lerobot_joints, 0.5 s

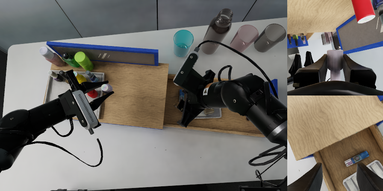R joints 29 96 -69 20 50 -39, 313 -73 190, 15 39 -91, 83 -55 -10, 43. L joints 4 91 -42 91 -51 -39, 344 138 228, 47 -76 -46, 88 40 24, 26. Camera 196 -1 780, 22 6 -97, -4 -100 -7
{"right_j1.pos": 29.3, "right_j2.pos": 96.5, "right_j3.pos": -69.1, "right_j4.pos": 20.3, "right_j5.pos": 49.6, "right_j6.pos": -38.7, "right_grip.pos": 43, "left_j1.pos": 3.6, "left_j2.pos": 90.8, "left_j3.pos": -42.0, "left_j4.pos": 90.9, "left_j5.pos": -50.5, "left_j6.pos": -38.5, "left_grip.pos": 26}

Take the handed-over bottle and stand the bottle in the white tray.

{"right_j1.pos": 23.7, "right_j2.pos": 102.6, "right_j3.pos": -64.5, "right_j4.pos": 5.0, "right_j5.pos": 51.9, "right_j6.pos": -5.4, "right_grip.pos": 53, "left_j1.pos": 32.9, "left_j2.pos": 91.2, "left_j3.pos": -35.0, "left_j4.pos": 95.0, "left_j5.pos": -63.6, "left_j6.pos": -36.2, "left_grip.pos": 21}
